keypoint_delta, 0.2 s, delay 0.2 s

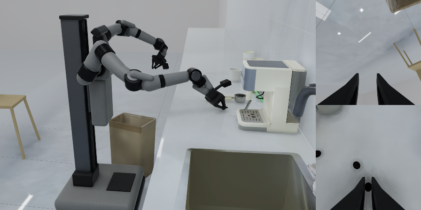R 333 558 1498, 65 73 22, 31 1 -95, 8. L -27 540 2294, -45 84 31, -76 -17 -63, 23. Camera 573, 0 34 94, 100 0 0

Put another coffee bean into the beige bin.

R482462514502502494498502503 L500500500497499498503500503
